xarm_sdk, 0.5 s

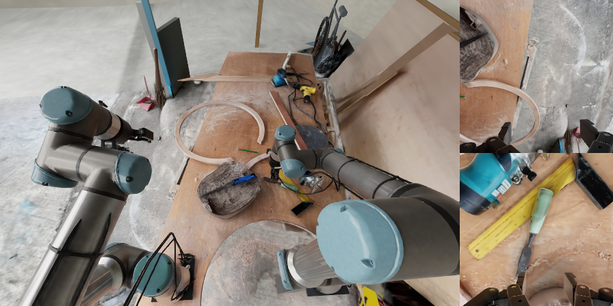R 402 -166 105, 0 0 -100, -98 20 0, 52. L 377 373 432, 50 2 -87, -1 100 1, 88. Camera -93 63 920, 63 -2 -78, -5 -100 -1
right.set_servo_cartesian([401.6, -165.7, 104.6, -180.0, 0.1, -101.6])
right.set_gripper_position(508)
left.set_servo_cartesian([376.9, 373.2, 431.8, 179.3, 29.8, -179.7])
left.set_gripper_position(850)

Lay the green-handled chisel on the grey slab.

right.set_servo_cartesian([393.6, -251.4, 75.6, -180.0, 0.1, -120.0])
right.set_gripper_position(503)
